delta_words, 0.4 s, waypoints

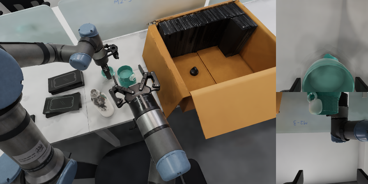R -76 402 295, -40 0 92, -92 0 -40, 87. L -250 728 530, 0 100 0, 40 0 -92, 88. Camera 757, -8 88 47, 100 10 0

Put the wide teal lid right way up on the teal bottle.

R up 1 tipaway 0 L right 0 tipaway 0 close 56
